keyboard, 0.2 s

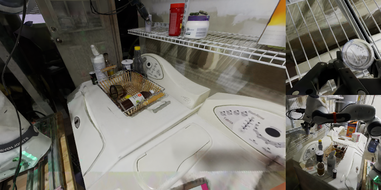R 27 76 853, 49 86 12, 20 2 -98, 42. Camera 437, -3 60 80, 100 4 0

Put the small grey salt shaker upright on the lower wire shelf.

> d3 s2 x41
